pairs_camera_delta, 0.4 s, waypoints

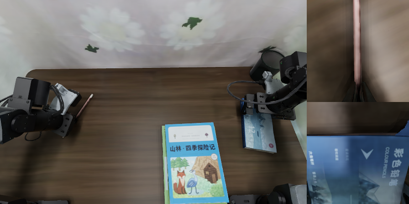R 362 38 595, -1 37 93, 99 13 -4, 97. L -272 61 582, 15 10 98, 92 35 -18, 6. Camera 565, 1 -45 -89

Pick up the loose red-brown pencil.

R: position x=+2 y=-21 z=-22 rotation rx=+6.0 ry=+1.1 rz=-0.4 grip=-5 | L: position x=+0 y=-15 z=-15 rotation rx=+4.6 ry=+0.1 rz=+0.0 grip=-6
